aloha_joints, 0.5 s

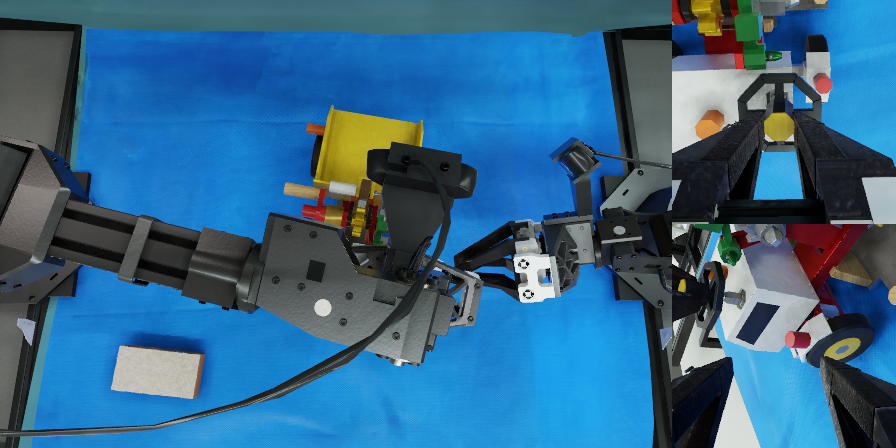R joints 18 -20 67 33 -26 42, -60 -130 135, -5 91 -42, 42 -36 -83, 48. L joints -14 34 -37 15 94 -92, -74 -40 166, 26 -6 -96, -19 -98 1, 15. Camera -136 20 657, 23 -1 -97, 1 -100 1
[-0.247, 0.600, -0.649, 0.263, 1.638, -1.611, 0.24, 0.310, -0.342, 1.161, 0.568, -0.446, 0.737, 0.76]

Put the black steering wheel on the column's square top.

[-0.246, 0.601, -0.635, 0.258, 1.635, -1.624, 0.00, 0.310, -0.342, 1.161, 0.568, -0.446, 0.737, 0.78]
